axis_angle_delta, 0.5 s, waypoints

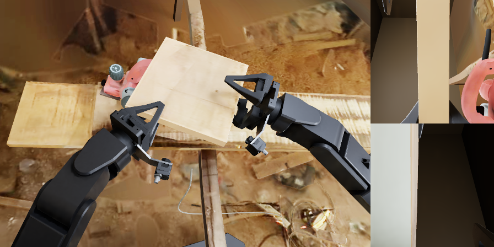R 427 -64 272, 58 81 7, -6 -5 100, 72. L 424 75 250, 57 -82 -5, -6 2 -100, 18. Camera 170 155 694, 42 -24 -87, -28 -95 13

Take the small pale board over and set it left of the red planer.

right position: -4.4 -5.6 -2.1; rotation: -0.21 0.97 0.15 2.2; gripper: 10.0
left position: 0.7 9.4 1.7; rotation: -0.37 -0.69 0.62 3.3; gripper: 0.0
